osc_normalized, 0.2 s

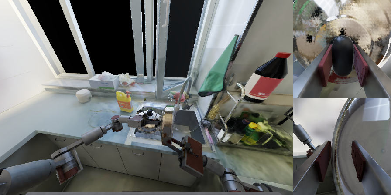R 316 -101 467, 35 87 33, 93 -37 -1, 28. L 451 -44 457, -26 -95 15, -80 30 52, 26. Base. Camera 55 0 925, 82 2 -58, 1 -100 -3

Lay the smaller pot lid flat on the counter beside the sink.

[0.000, 0.000, 0.000, 0.000, 0.000, 0.000, 0.30, 0.000, 0.000, 0.000, 0.000, 0.000, 0.000, 1.00, 0.000, 0.000, 0.000]
